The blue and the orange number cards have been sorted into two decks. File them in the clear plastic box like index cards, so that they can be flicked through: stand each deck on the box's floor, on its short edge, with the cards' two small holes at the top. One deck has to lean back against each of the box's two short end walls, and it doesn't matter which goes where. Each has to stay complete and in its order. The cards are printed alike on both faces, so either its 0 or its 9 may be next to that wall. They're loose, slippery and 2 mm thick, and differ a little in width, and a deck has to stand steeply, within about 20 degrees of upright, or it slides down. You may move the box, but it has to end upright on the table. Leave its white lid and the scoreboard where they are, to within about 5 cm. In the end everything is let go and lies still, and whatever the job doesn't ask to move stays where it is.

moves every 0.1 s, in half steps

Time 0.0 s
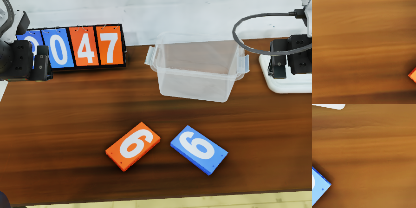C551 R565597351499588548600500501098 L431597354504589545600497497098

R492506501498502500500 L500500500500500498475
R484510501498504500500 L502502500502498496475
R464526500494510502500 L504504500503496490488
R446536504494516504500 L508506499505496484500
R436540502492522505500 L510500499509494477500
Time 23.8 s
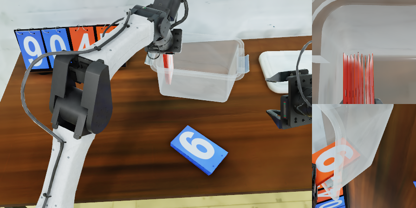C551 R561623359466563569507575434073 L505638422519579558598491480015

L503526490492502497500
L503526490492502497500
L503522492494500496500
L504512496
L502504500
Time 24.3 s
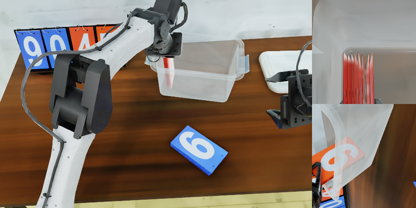C551 R561623359466563569507575434073 L506641421520581555597489480015

hold
hold
hold
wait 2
L500500500500500500514
L500498500500500500510
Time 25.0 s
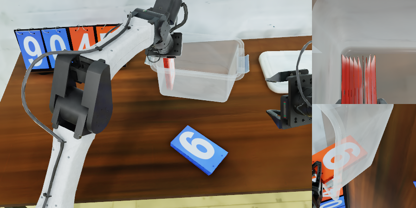C551 R561623359466563569507575434073 L506641421521581555597489480023

L500498500500500500505
hold
hold
hold
L498494500
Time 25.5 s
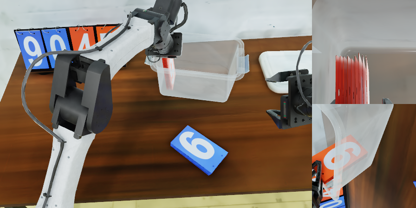C551 R561623359466563569507575434073 L506641421521581555597489480026

L498490498
L498478496
L497464492
L499440488
L499420488508500497500
L499398484512500497500
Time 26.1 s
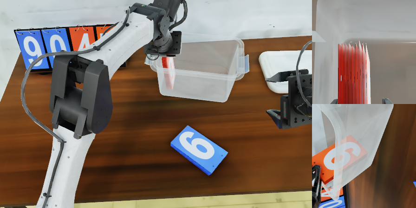C551 R561623359466563569507575434073 L505639418520584551597489480026

L498382476516500497500
L500366468518498495500
L497358460520494495500
L503376448514486497500
L506404439508480501500
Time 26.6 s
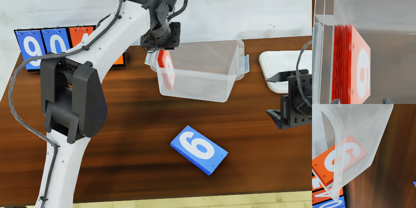C551 R561623359466563569507575434073 L503628412518584552598490483026

L509442431500470504540
L507470429494464506540
L507482427492458505540
L510486433494454502534
L505484458500464500522
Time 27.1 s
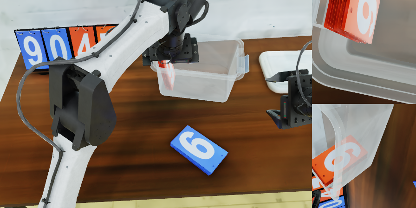C551 R561623359466563569507575434073 L505628395502591542600496504095

L511500461500464500506
L513518451494462502500
L511518457494468502500
L521524454494466498500
L521526449492464499500
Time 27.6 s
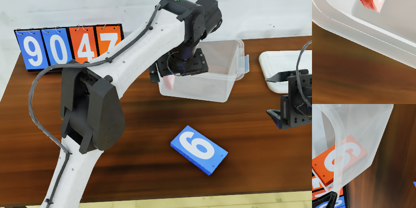C551 R561623359466563569507575434073 L507633385493594534597499524097

L517522455494468498500
L525532450492468497500
L526538442488466495500
L520540443486470497500
L526552436484468493500
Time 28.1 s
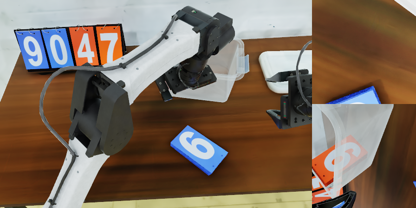C551 R561623359466563569507575434073 L511640376489596526590499543097

L528556432481466491500
L528546438483470491500
L534542438483470489500
L536548435483470487500
L530548440483472489500
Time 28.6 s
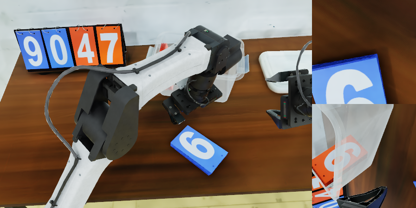C551 R561623359466563569507575434073 L516650365491599513580499560097

L526542440483474489500
L525530448485478489500
L521524453487480491500
L521516458489484491500
L516508467493490492500
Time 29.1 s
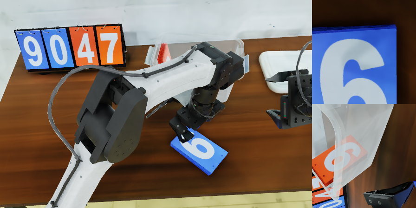C551 R561623359466563569507575434073 L519658358495600504571500570097

L514504469494492494500
L510500471496494494500
L512500473496494494500
L510498473496494494500
L512494475498496494500
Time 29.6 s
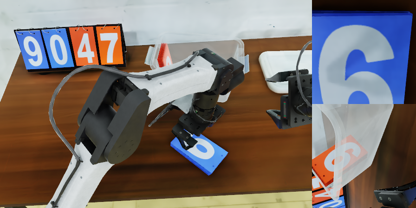C551 R561623359466563569507575434073 L521661355497600501568501574097

L512496473496496494500
L511492477
L509488481
L505486484
L505486486
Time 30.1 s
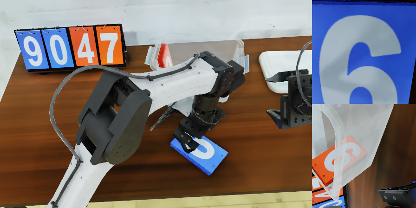C551 R561623359466563569507575434073 L521663353499600498566502575097

L505486486
L505482490
L502482496
L502482500
L500490502
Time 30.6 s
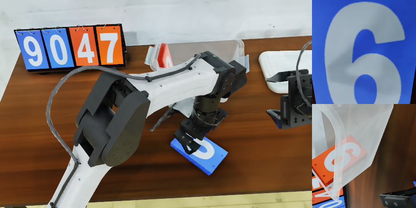C551 R561623359466563569507575434073 L522661352500600499566501575097

hold
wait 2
L498504500
L500506498
L500512498
L502516496
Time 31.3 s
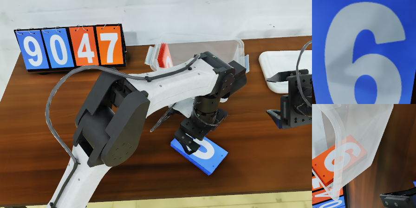C551 R561623359466563569507575434073 L522662351500600499566501575097

L502520494
L501524492
L501524492
L502526494
L502524496
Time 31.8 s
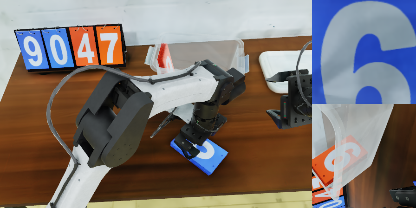C551 R561623359466563569507575434073 L522666350500600499566500575097

L500524496
L500528496
L500530496
L500532496
L498536496
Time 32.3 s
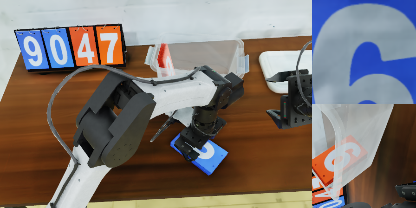C551 R561623359466563569507575434073 L523670351501600500566499575097

L496532494
L496532494
L496532494
L496534494
L496532494
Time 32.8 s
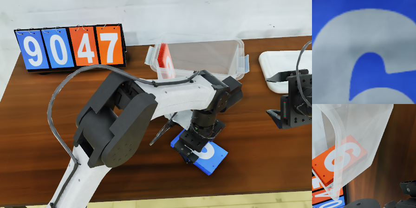C551 R561623359466563569507575434073 L523672350502600500566498575097

L496532494
L496536494
L494534494496500506500
L493530492496500506500
L494528494496500506500
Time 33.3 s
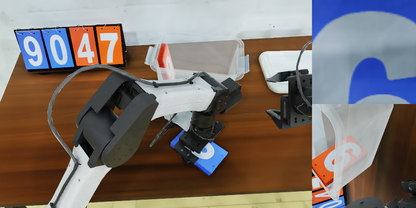C551 R561623359466563569507575434073 L523674350502600501566498575097

L494528494496500506500
L494528494496500506500
L493528492496500506500
L494528494496500506500
L494528494496502506500
L494528494496502506500
R500502500 L494528494496502506466
R500504500502498500500 L494528494496502506466
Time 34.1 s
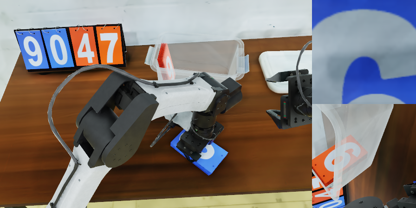C551 R561623359466563569507575435073 L523674351503600502566497575078

R496510502508494503500 L489526491495502508483
R494516502512488505500 L489526491495502508489
R488522501517482509500 L491522491494500506489
R482524503523478511500 L491518493496500506489
R474528502525474512500 L491504493496500506490
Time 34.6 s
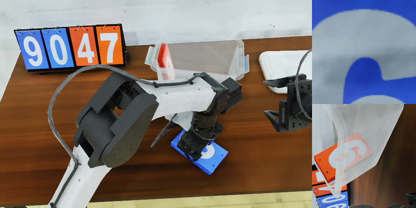C551 R561627361462556573509581442073 L523674351503600502566496575075

R468530498527472514500 L491488493496502504490
R458526497527472514500 L494464494
R449526493527470514500 L498440500500500502490
R435524490525470514500 L503420514504498494490
R427526489523470516500 L506406528509496487490
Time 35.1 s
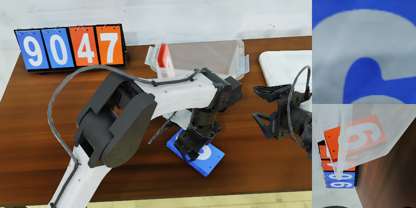C551 R556633362449538577513592463073 L520671348497600497566504575075

R409524484517470517500 L480408537509490485490
R403526482513472517500 L463406547511486481490
R429520483503482516500 L467420544509488483490
R439520484497486514500 L452438537505486488490
R439514488501488510500 L440458532501486490490
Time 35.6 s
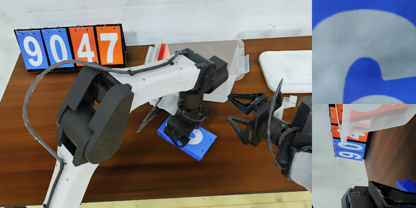C551 R539636361435522572513598482073 L512661354502600498559500581075

R433514490505488508500 L430462535501484490490
R431520493501490508500 L427450545503478488490
R429522493500492506500 L431442549505476486490
R438518496500496506500 L443444542505478486490
R438518502500498504500 L449434542503474486490
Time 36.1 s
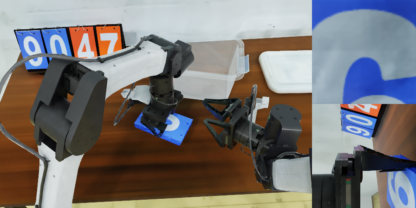C551 R525637358427514566512599492073 L498658361505600498545500589075

R434518508500498502500 L455426541501470486490
R454516507 L474430538505476486490
R461514517498504502500 L491428543511476485490
R462506525502504502500 L498434530507478487490
R462510525 L500436530507480487490
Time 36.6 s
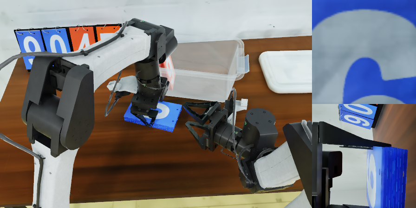C551 R513641359424514563512599493073 L492650366508600496530502595075

R470498532 L500450528507484487490
R474486536504504502500 L501462522507488489490
R476486534 L503470516505490492490
R480488529 L503470516506492494490
R484488523 L503470516506494494490
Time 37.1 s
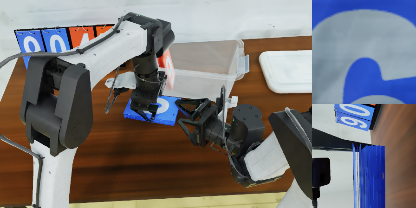C551 R509643363424515564512599492073 L492648367510599497525500597075

R486488523 L501474516506494494490
R484486523 L501478514506496494490
R482488523 L501480514506496494490
R480488523 L501484512506496496490
R485488519 L501488508
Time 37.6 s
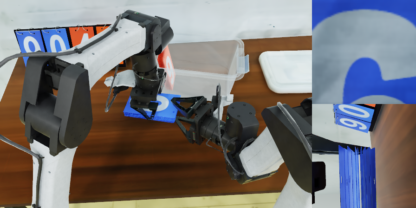C551 R506643365425515564513599492073 L491647368511599498523499597075

R489486517 L500488506
R493486513 L500488504
R493486513 L500488504
R493486511 L500488506
R491486511 L500488504
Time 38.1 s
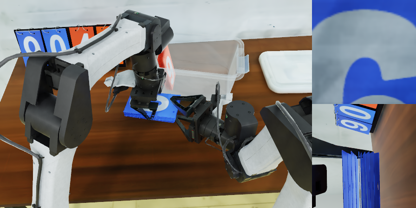C551 R506643366425514564512599492073 L491647368511599498523500597075

R493490509 L500488504
R496494506 L500490504
L500490504
L500490502
L502492502
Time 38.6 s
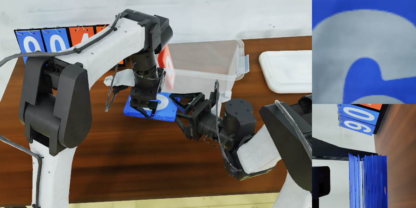C551 R505641367425513565512599494073 L491646369512599499523499597075

L502494500
hold
hold
hold
hold
hold
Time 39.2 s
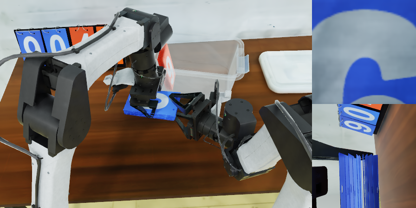C551 R505641367425513565512599494073 L491645369512599500523498597075

R498498500502500500460
R496496500502500500460
R496496500502500500460
R498496500502500500478
R500496500500500500490
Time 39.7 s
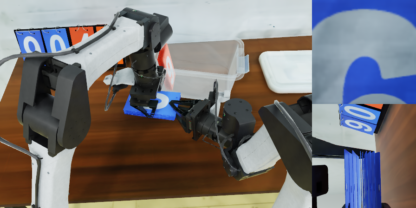C551 R505641367425513565512599494018 L491645369512599500523497597075

R500498500500500500494
R500496500500500500494
R500496500500500500494
R500496500500500500504 L500502498498502500524
L500502498498502500524
R500494500 L500502498498502500515
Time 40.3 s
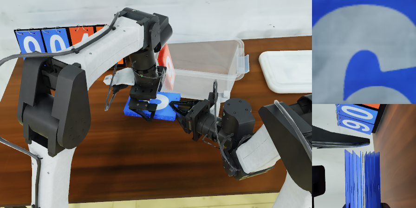C551 R505642367425514564512599493018 L492645369513599500523497597097

R500492500
R500492500
R500492500
R500492500 L496498502
R500494500 L494494502
L486480505
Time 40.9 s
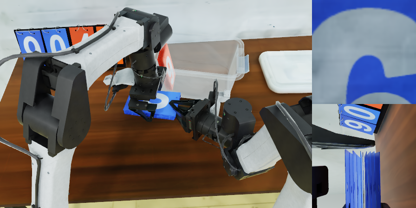C551 R505641367425513564512599494018 L491645368512599499523498597097

L479468509
L471454514504500498500
L469446512506500498500
R506488502500500496500 L470438506512500495500
R510478503499500490500 L474432502518498493500
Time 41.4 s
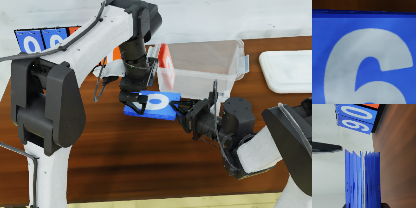C551 R505641367425516564513599491018 L486637369513599500521497598097

R522448507503500482500 L474434500523496488500
R531424512508498473500 L472446500525492488500
R539406517514496467500 L470470506521490491500
R539400519518494465500 L469490512516488493500
R535412518518492467500 L471502516510488495500
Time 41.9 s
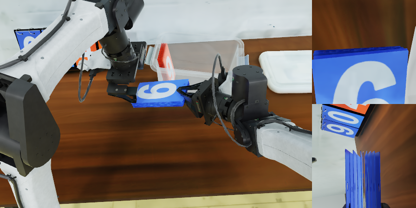C551 R510628368429533562531594484018 L481627371521596519515478596097

R535418520518492465500 L471508520508486495500
R538422522513492461500 L474508524510486495500
R536426522514492465500 L477506520508486495500
R538420530517494461500 L481506515506488498500
R542428533513496457500 L483506515504488498500
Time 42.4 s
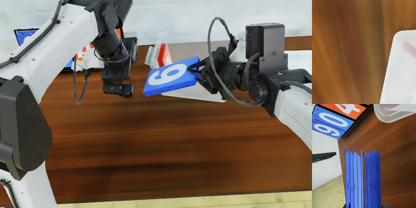C551 R516612370436548559551585487018 L478627376522594527508471595097

R538448536512498463500 L487508511502490498500
R543458547509498459500 L486508505500492500500
R547466549503500452500 L490508501
R539476545503500462500 L492506501
R544476551507500459500 L492506501
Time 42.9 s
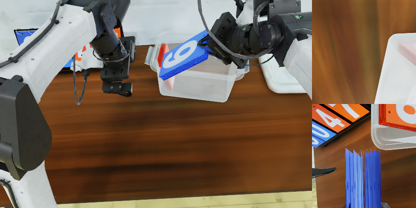C551 R522599376448561560570570490018 L477627377522593528506470595097

R548482555501502454500 L492506501
R553486569501504448500 L492504501
R555490574502504444500 L496502500
R555506576502506442500
R555518578500506440500
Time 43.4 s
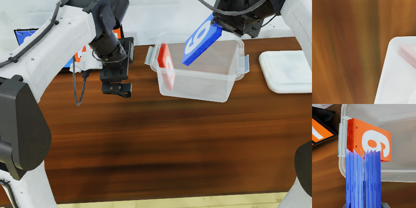C551 R531593387471573562588546487018 L476628377522593528504470595097

R551532579498508440500
R545540575496506444500
R536538556495504456500
R533540546495504462500
R529536540496504466500
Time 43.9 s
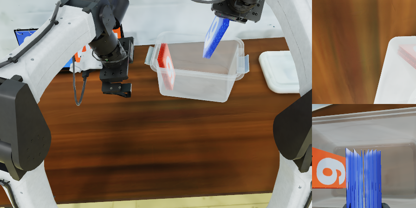C551 R538595398494578563597521484018 L476628377522593528504470595097

R523538539494504470500
R520540535492504472500
R516540527491502479500
R514536523493502482500
R512534523493502484500
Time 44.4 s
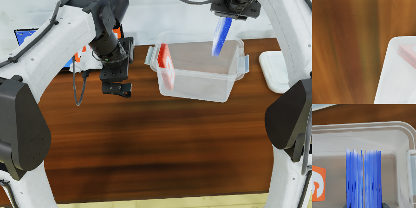C551 R541597402505578563598509482018 L476628377522593528504470595097

R512534523493502484500
R510538525493500482500
R510540525491500483500
R507536522491500487500
R507534516491500491500
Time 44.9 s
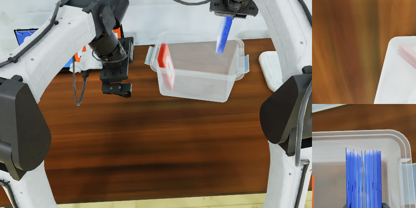C551 R542599405510577563598503481018 L476628377522593528504470595097

R505530510491500493500
R503530510494500494500
R503530510494500494500
R503532510492498495500
R501530508492498495500
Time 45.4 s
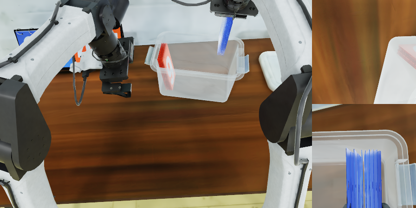C551 R543600406512578562598500481018 L476628377522593528504470595097

R500526506494500496500
R500512502
hold
hold
hold
R502510500
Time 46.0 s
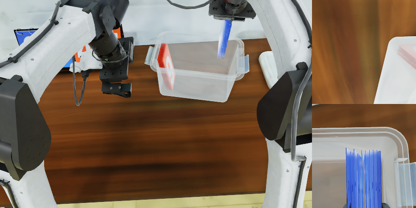C551 R543603406513579560598499481018 L476628377522593528504470595097

R504518502498500502500
R508534503494500504500
R511544507494500504500
R515560509492498507500
R517570509493498509500
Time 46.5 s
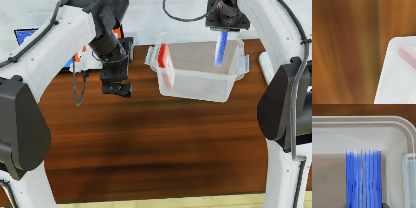C551 R542614408512582556598498482018 L476628377522593528504470595097

R522560507493498511500
R522556507493500511500
R521558511495500510500
R519560511493498511500
R518566507491498511500
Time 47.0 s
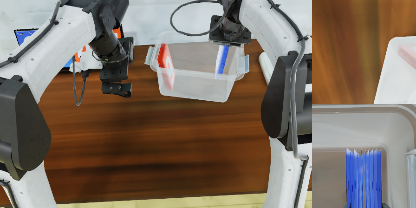C551 R546627410509585553598501482018 L476628377522593528504470595097

R517564509491498511500
R515564507491498509500
R512550505491500509500
R512542503493500509500
R512534503497500508500
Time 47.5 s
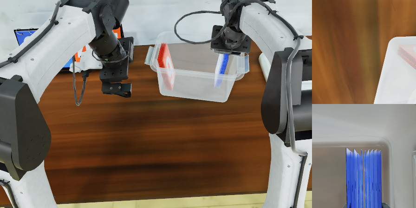C551 R547636411506587549598503482018 L476628377522593528504470595097

R514534503497500508500
R514532501494500506500
R512528501494500506500
R512528501496500506500
R512530499497500508500
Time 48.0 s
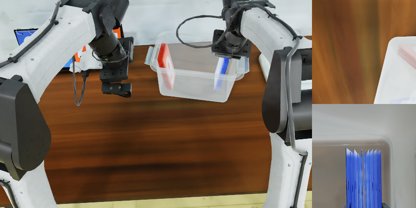C551 R548640411505587549598505482018 L476628377522593528504470595097

R512530499497500508500
R512522499496500506500
R510514499496500506500
R508510501498500506500
R508510501
